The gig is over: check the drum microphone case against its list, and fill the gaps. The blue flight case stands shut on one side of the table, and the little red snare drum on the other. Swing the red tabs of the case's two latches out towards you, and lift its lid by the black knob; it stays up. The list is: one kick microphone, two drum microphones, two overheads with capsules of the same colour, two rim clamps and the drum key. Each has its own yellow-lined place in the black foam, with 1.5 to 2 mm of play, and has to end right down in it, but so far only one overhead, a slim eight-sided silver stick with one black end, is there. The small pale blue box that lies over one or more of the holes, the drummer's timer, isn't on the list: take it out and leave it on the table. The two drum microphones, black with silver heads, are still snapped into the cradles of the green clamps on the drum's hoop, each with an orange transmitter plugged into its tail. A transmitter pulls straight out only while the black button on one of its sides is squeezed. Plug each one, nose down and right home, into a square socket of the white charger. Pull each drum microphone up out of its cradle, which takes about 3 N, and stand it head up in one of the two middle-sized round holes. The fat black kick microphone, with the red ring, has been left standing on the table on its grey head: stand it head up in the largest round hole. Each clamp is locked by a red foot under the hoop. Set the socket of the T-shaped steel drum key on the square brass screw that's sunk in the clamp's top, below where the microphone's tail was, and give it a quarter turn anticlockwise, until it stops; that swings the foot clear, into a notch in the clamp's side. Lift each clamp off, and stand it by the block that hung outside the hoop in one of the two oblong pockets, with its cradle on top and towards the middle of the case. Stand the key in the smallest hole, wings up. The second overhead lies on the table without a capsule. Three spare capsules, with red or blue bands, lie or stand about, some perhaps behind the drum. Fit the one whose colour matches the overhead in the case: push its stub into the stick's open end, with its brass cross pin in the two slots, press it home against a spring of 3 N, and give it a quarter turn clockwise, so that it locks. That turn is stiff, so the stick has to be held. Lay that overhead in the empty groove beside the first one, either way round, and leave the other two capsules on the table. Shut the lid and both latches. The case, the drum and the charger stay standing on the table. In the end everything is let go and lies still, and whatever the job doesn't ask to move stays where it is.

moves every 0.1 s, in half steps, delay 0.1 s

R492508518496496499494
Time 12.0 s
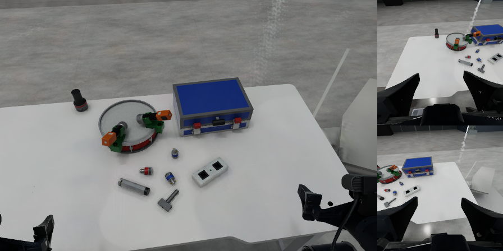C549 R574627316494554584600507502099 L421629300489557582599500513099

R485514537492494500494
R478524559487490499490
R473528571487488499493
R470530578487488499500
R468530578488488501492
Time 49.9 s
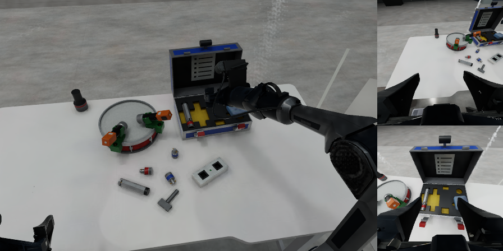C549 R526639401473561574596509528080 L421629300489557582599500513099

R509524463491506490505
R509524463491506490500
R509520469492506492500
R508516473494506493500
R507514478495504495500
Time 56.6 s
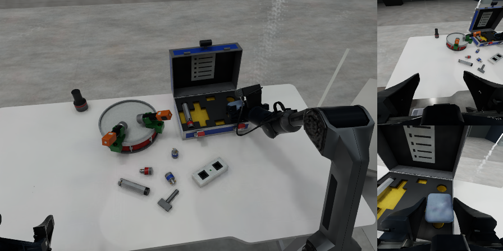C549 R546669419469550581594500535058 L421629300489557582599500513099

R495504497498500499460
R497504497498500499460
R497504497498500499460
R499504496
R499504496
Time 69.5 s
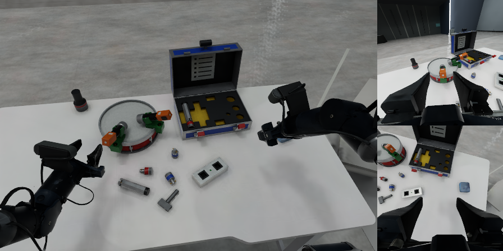C549 R559635363477582552592501539076 L439639354518522596598502481050

L512530530501504498500
L508522525
L507510519
L505508513502502500500
L505510511500502498500
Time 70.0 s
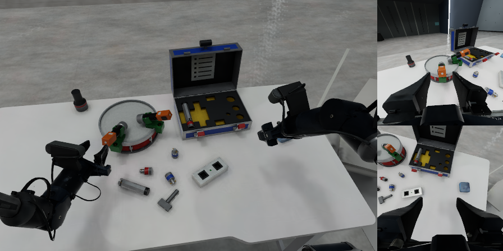C549 R559635363477582552592501539076 L440646359520523595598501479049

L505512511
L505512511500502500500
L505510511500502500500
L505510511
L504508509500502498500
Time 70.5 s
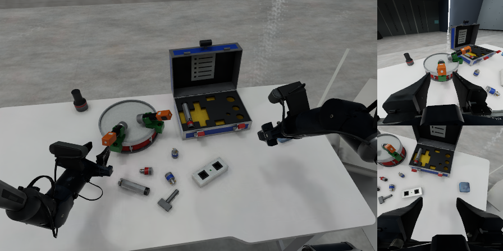C549 R559635363477582552592501539076 L440649360520526595598500479049

L504502507
L503498505
L501498506
L501498504
L501498504
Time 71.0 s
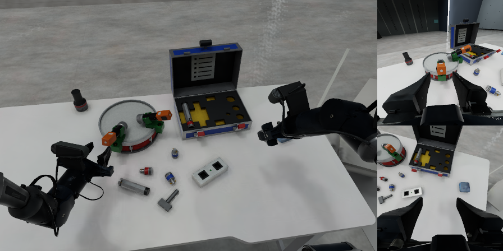C549 R559635363477582552592501539076 L441650361521526594598500478049

L501496504
L501496504
hold
hold
hold
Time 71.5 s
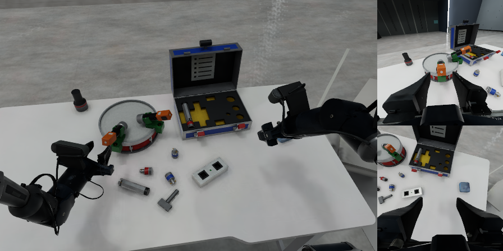C549 R559635363477582552592501539076 L441650361521525594598500478049

hold
L506504507502500500494
L512508514502502500494
L514512523502502500494
L513512528
L511510528
L505508519502498500500
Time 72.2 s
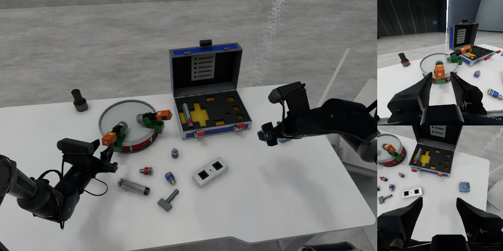C549 R559635363477582552592501539076 L443652365523525594597499476040

L504506515
L504504515
L504502517
L503504518
L501504512
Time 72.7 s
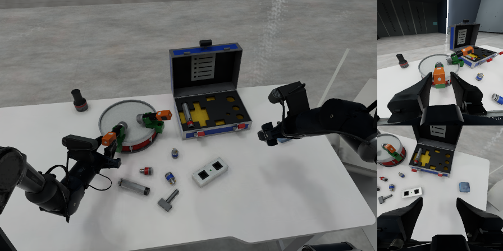C549 R559635363477582552592501539076 L444653369523523594597499477040

L502506508
L502506508
L501506506
L499504502
L500506500496500501460
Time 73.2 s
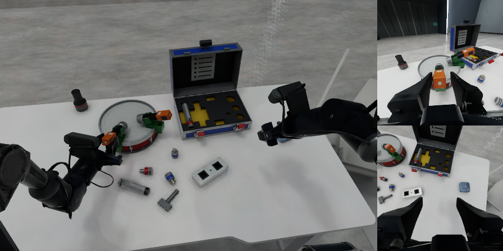C549 R559635363477582552592501539076 L445653371523523595597499477040

L500506498496500501460
L500506498496500501476
L500506498496498501477
L500506498496500501477
L500506498
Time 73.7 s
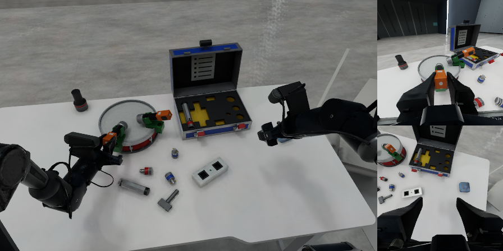C549 R559635363477582552592501539076 L445653371523523595597499477023

L500506498
L500504498
L500504498
L500504498
L500504498
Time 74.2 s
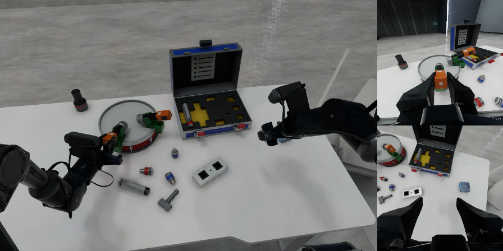C549 R559635363477582552592501539076 L445653371523523595597499477023

L500504498
L500504498
L500504500
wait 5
L497500495
L496498491
L493494481
L491492473
L490488468
L491486465
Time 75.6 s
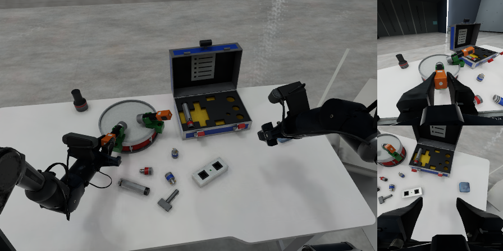C549 R559635363477582552592501539076 L444652369523524594597499477023

L491484465
L492484467
L508466475506502500490
L527446483509508502490
L553440489505516505490
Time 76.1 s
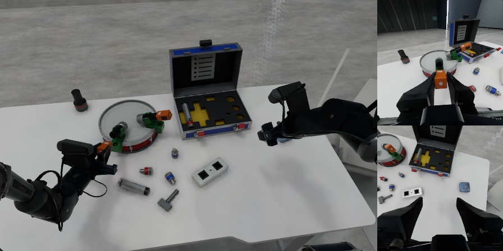C549 R559635363477582552592501539076 L443652362523529593597499476023

L568442493500520508490
L560448501502518508490
L565454502496518509490
L575458501490520511490
L565462504494518508490
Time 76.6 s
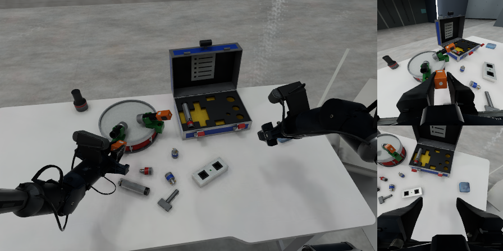C549 R559635363477582552592501539076 L456648360534539586593503462023

L567468503490518511490
L577472501485520512490
L589474500479522516490
L589476500477522516490
L589482500476522519490
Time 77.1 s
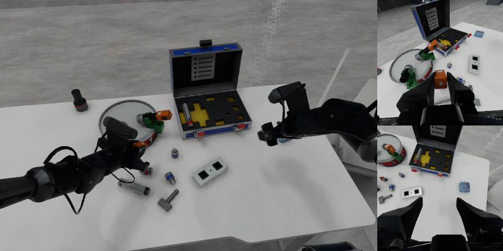C549 R559635363477582552592501539076 L471646359539558571585506448023

L586492498474522519490
L586496498472520520490
L586496498472520520490
L586498497472520522490
L586500497472520522490
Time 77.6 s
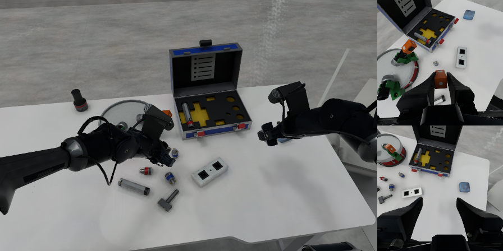C549 R559635363477582552592501539076 L487648357536580549575506435023

L586504497472518522490
L588506496472518520490
L587514494470518520490
L587520492470520520490
L563512494483514513490
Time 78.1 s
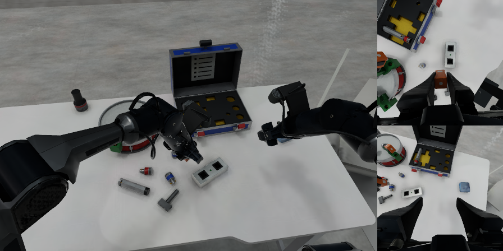C549 R559635363477582552592501539076 L503652356522595523566503425023

L550518495485512508490
L547520498489510505490
L548522500491510504490
L539514498494508501490
L531512500498506499490
